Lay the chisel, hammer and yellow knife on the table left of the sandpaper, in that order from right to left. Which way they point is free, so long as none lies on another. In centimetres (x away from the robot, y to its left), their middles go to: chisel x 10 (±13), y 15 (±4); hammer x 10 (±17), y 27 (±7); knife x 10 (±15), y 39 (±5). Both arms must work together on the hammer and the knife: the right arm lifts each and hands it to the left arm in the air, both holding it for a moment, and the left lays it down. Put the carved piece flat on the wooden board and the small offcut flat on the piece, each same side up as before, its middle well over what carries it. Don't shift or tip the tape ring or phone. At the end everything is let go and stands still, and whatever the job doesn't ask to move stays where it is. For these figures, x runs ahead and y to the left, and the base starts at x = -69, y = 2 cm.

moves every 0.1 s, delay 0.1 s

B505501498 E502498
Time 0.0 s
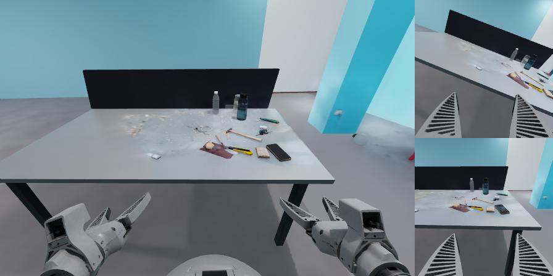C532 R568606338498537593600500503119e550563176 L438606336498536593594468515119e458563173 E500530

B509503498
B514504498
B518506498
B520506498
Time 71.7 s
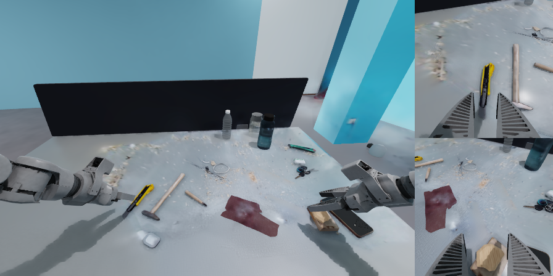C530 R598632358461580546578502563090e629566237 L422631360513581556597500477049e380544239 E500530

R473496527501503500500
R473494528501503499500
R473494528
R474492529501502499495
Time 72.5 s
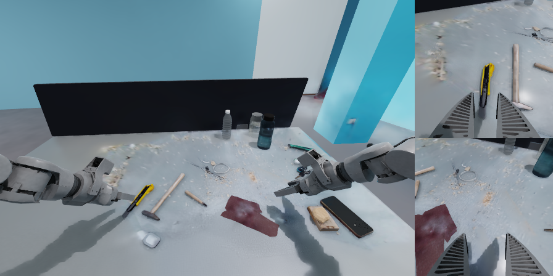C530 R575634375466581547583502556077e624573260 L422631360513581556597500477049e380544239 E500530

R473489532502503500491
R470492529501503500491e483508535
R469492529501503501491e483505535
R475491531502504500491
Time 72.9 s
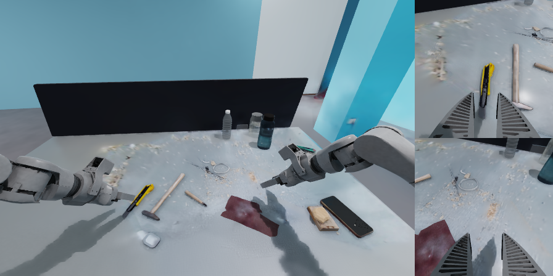C530 R563633385468581550585501553062e616578274 L422631360513581556597500477049e380544239 E500530

R471494528501503500491
R467497525500502501491e475505532
R467496525500502501491e478500531
R473493529501503500491
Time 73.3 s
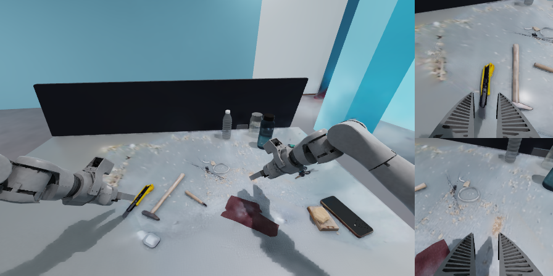C530 R552634395471581551587501549047e605581286 L422631360513581556597500477049e380544239 E500530

R470494527501503500491
R467497524500502500491
R465498523499502501494e477493526
R468497525500502500500e481489526
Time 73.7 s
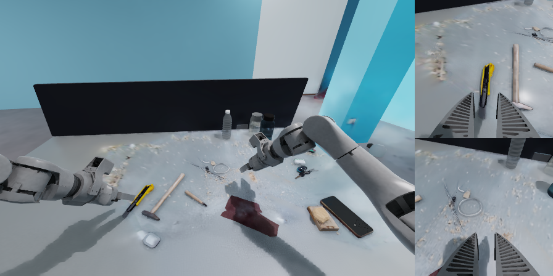C530 R539635403473582551589501545033e593582296 L422631360513581556597500477049e380544239 E500530

R475492530501504500500
R471494527501503500500
R467498525500502500500
R468499525500502500500e479484522
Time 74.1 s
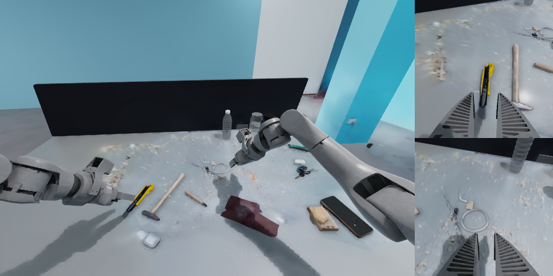C530 R529634413476582552591500541033e584578304 L422631360513581556597500477049e380544239 E500530

R469501526501503501500e482483520
R475501529502504500500
R476504525501503500500
R480502515
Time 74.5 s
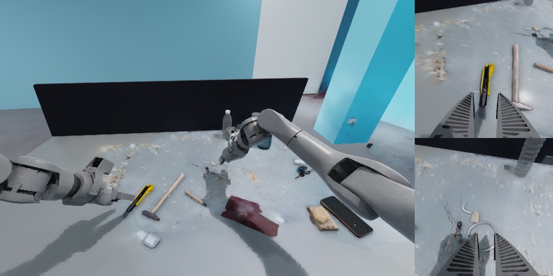C530 R518638422478582553593500537033e575574310 L422631360513581556597500477049e380544239 E500530

R485502512
R487506511500501500500
R487506510
R489504508e492491506
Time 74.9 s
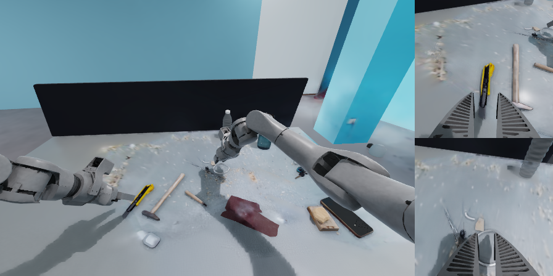C530 R513640426479582553593501536033e568571313 L422631360513581556597500477049e380544239 E500530

R491503507500501500500e494492506
R495499508
R495499506
R495501504
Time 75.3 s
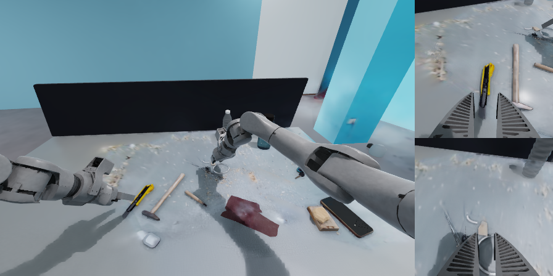C530 R510642428479582553594501535033e565569314 L422631360513581556597500477049e380544239 E500530

R495501504
R495501504
R496501504
R497500503
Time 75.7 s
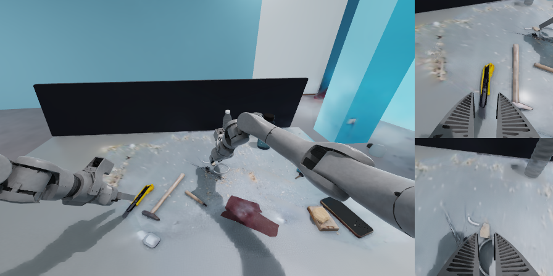C530 R508643429479582553594501535033e563568315 L422631360513581556597500477049e380544239 E500530

R499499502
R499499502
hold
hold
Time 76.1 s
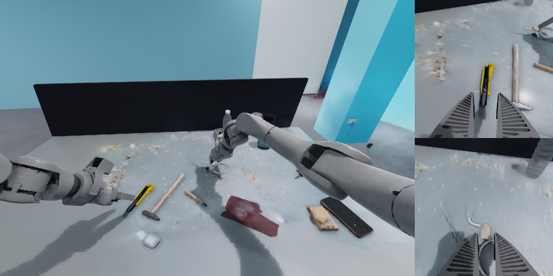C530 R508643430479582553594501535033e563568315 L422631360513581556597500477049e380544239 E500530

hold
hold
R499503504500502499500
R498507506
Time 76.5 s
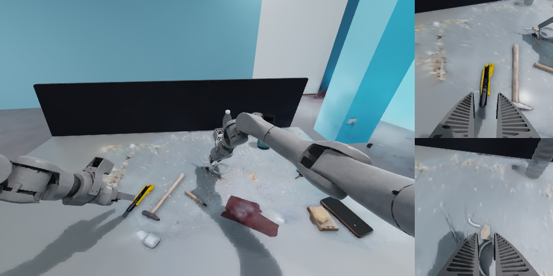C530 R508644431480582553594501534033e561568315 L422631360513581556597500477049e380544239 E500530

R496507506501502500500
R496505506501502500500
R497505504
R498504503
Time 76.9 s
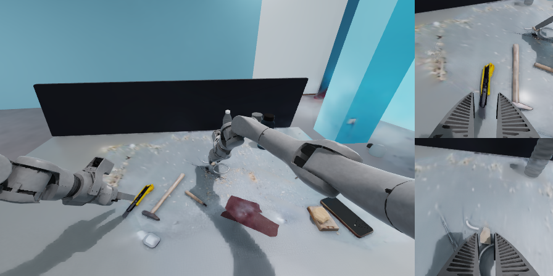C530 R507647433482582554595500532033e558567315 L422631360513581556597500477049e380544239 E500530

R499503504
R499504503
R498503503
R499502502
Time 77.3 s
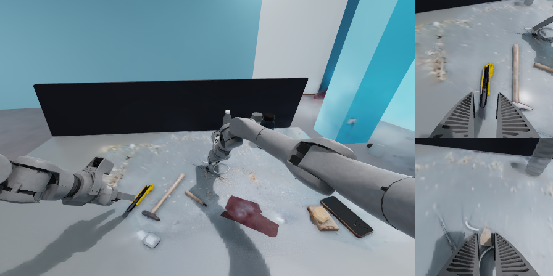C530 R507648434482582554595500532033e555566316 L422631360513581556597500477049e380544239 E500530

hold
hold
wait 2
R500500501500501500495
R500500501500501500495
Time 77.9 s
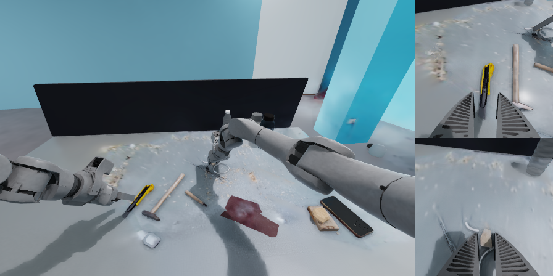C530 R506649434482582554595500531029e555565316 L422631360513581556597500477049e380544239 E500530

R500499500500500500495
R500499500500500500495
R501500500500500500495
R500500499500500500495
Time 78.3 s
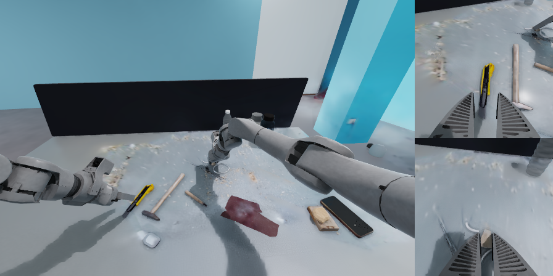C530 R506648434482582555595500531022e554565316 L422631360513581556597500477049e380544239 E500530

R500500499500500500495
R500501499499500500495
R500502499499500500495
R499500500500500500495
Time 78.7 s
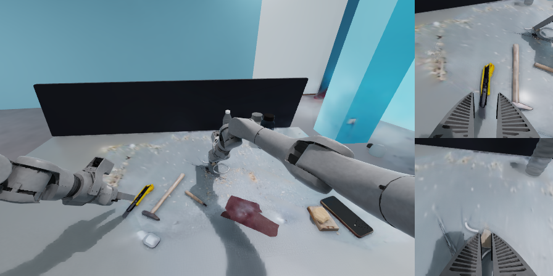C530 R506648434482582554595500531021e554565316 L422631360513581556597500477049e380544239 E500530

R499500499500500500508
hold
hold
hold
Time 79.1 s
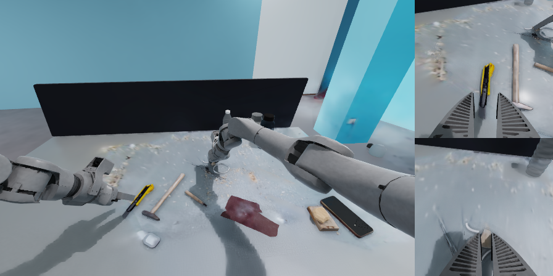C530 R506648435482582555595500531021e554565316 L422631360513581556597500477049e380544239 E500530

hold
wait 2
R503485497
R507470494
R520475487
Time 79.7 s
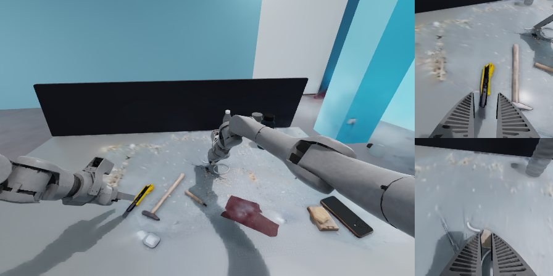C530 R507642433482582554595501531021e558567315 L422631360513581556597500477049e380544239 E500530

R528487480
R532495476
R521498485
R521501485
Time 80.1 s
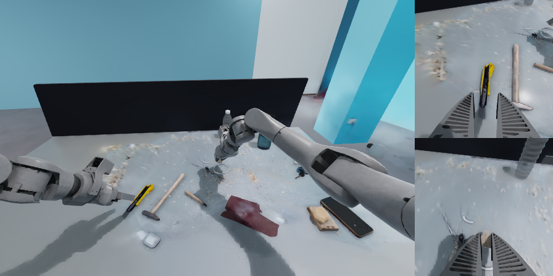C530 R516638426482582554595500531021e571572312 L422631360513581556597500477049e380544239 E500530

R525499480500499500500
R532500476
R523501484
R522501484
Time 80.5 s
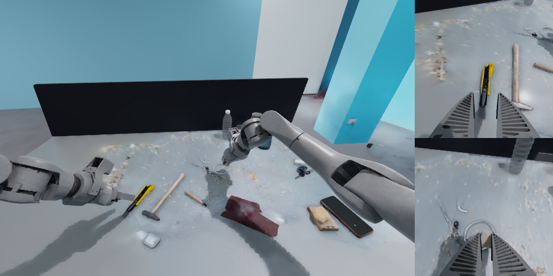C530 R525638419481582554595501532021e581576307 L422631360513581556597500477049e380544239 E500530

R525498480e534503484
R532500476e540501481
R525499487
R523499487
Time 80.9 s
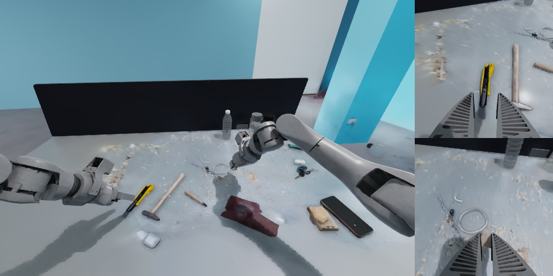C530 R534637411481582554595500533021e592577301 L422631360513581556597500477049e380544239 E500530

R525497482501500500500
R532499477e537495477
R521500484e528492485
R523499486
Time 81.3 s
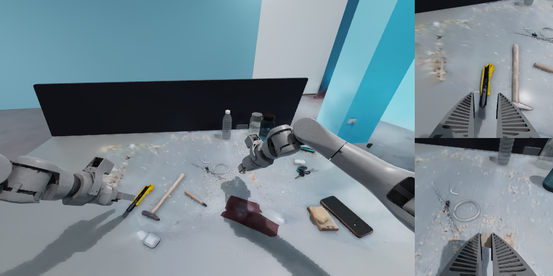C530 R543636404481582554594501533021e603576295 L422631360513581556597500477049e380544239 E500530

R525497481500499500500
R531498477
R521500485
R520500484
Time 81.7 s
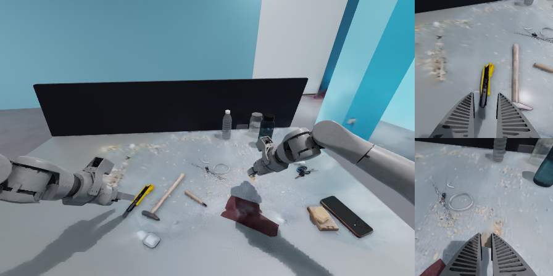C530 R552636396481582553594500534021e613573287 L422631360513581556597500477049e380544239 E500530

R524497481
R531499477
R520501484
R520501483
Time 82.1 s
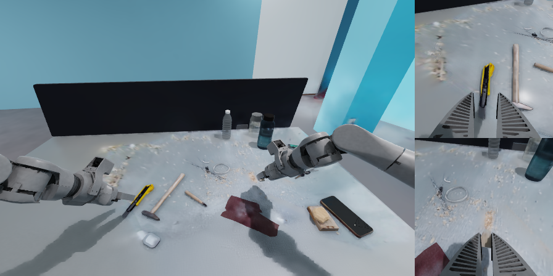C530 R561635389480582553594500534021e622568278 L422631360513581556597500477049e380544239 E500530

R524497480
R531499475500499499500
R521501483
R522502483e511487477
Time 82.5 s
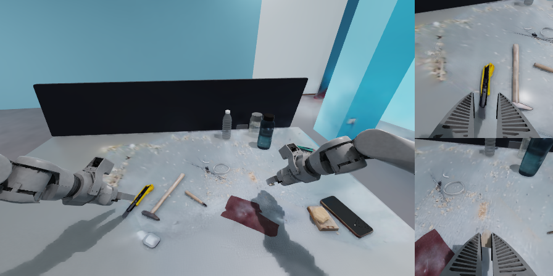C530 R570635382480582553594501535021e629560269 L422631360513581556597500477049e380544239 E500530

R525497481e514476471
R528508469
R519510476
R518516471497499499500e500506473
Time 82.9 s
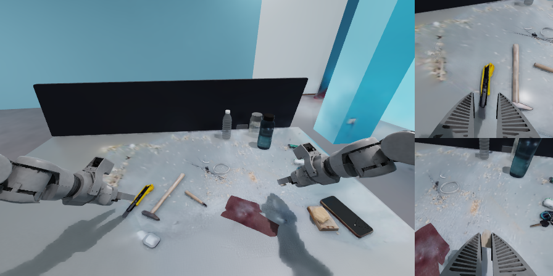C530 R579631376480581555594500535021e633554259 L422631360513581556597500477049e380544239 E500530

R523507472e493531466
R531518459496500501500e489540459
R518524463494501501500
R514513472496501501500
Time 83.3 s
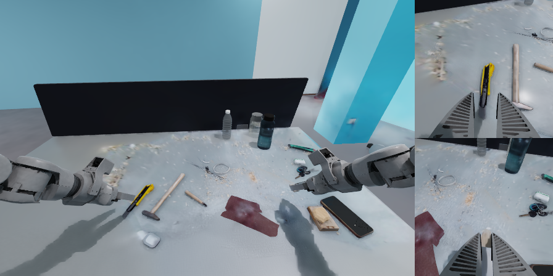C530 R588633368480582554594500535021e632560248 L422631360513581556597500476049e380544239 E500530

R522499478
R526504471
R515507478
R514508479499499501500
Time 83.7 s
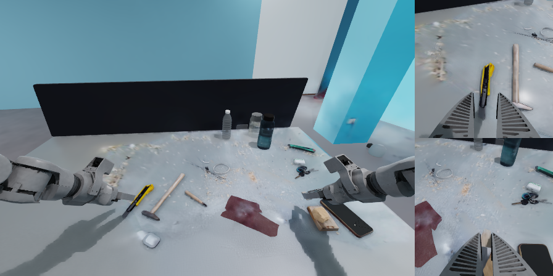C530 R597632360480582553594500535021e631563238 L422631360513581556597500477050e380544239 E500530

R520502481
R518505479
R514505483
R509503490e501493489
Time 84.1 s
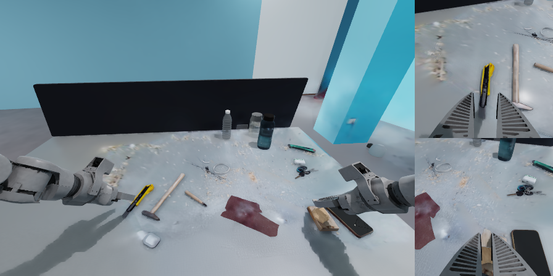C530 R605633354479582553593500536021e630563231 L422631360513581556597500477050e380544239 E500530

R506505494e501493492
R505508495
R506507497
R505506498
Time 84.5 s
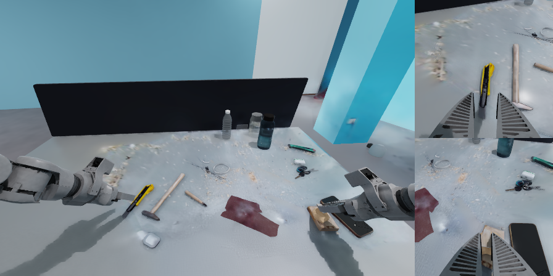C530 R607635351479582553593501536021e630562227 L422631360513581556597500477050e380544239 E500530

R503505498
R501504498
R500504499
R499505500
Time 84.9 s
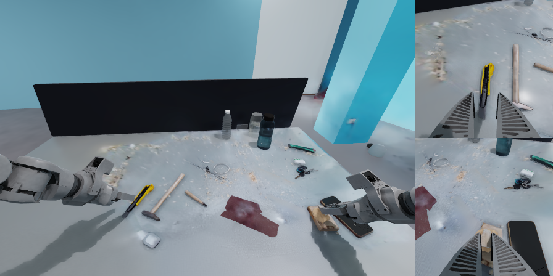C530 R608637351479582553593501536021e629562226 L422631360513581556597500477050e380544239 E500530

R499506500
R500506501
R501503501
R501501502
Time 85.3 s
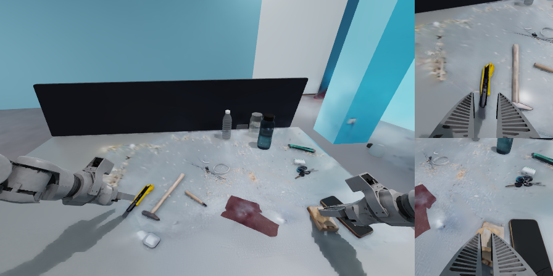C530 R608639350479582553593501536021e629562226 L422631360513581556597500477050e380544239 E500530

hold
hold
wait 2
R500499501500500500526
R500499501500500500526
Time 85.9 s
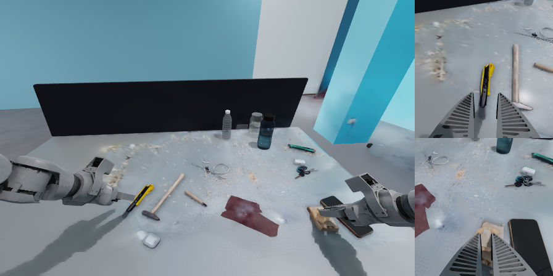C530 R608639351479582553593501536031e629562226 L422631360513581556597500477050e380544239 E500530

R500500500500500500515
hold
hold
hold
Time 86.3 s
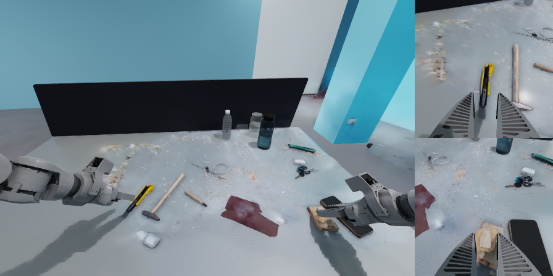C530 R608639351479582553593501536045e629562225 L422631360513581556597500477050e380544239 E500530

hold
R502488494
R504476489
R505467482
R505464478
R505463476
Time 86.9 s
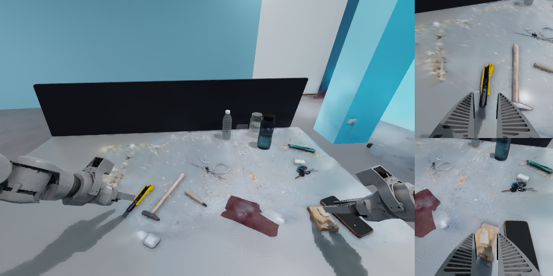C530 R611625346479581554593500536045e629560222 L422631360513581556597500477050e380544239 E500530

R505463476
R503479484e502487490
R500496492e502491495
R500501498
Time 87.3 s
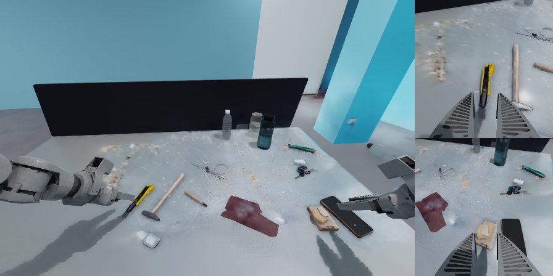C530 R612616340479582553593501536045e630557219 L422631360513581556597500477050e380544239 E500530

hold
R501498501
R501498501
hold
hold
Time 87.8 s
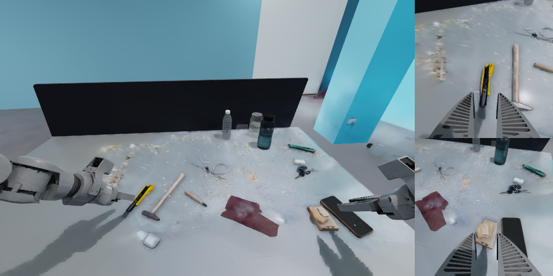C530 R612616340479582553593501536045e630556218 L422631360513581556597500477050e380544239 E500530

hold
hold
hold
hold
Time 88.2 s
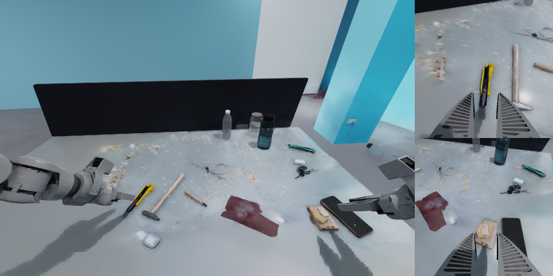C530 R612616340479582553593501536045e630556218 L422631360513581556597500477050e380544239 E500530

hold
hold
hold
hold
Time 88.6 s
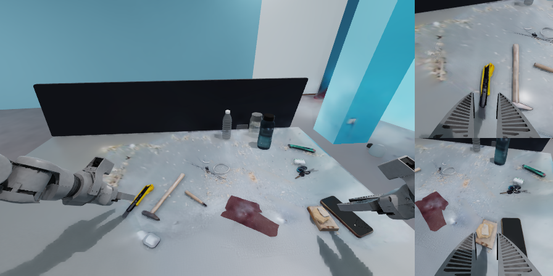C530 R612616340479582553593501536045e630556218 L422631360513581556597500477050e380544239 E500530

hold
hold
hold
hold
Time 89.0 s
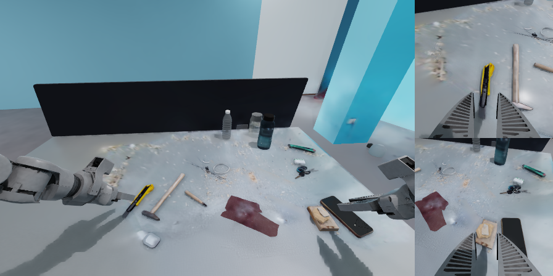C530 R612616340479582553593501536045e630556218 L422631360513581556597500477050e380544239 E500530

done
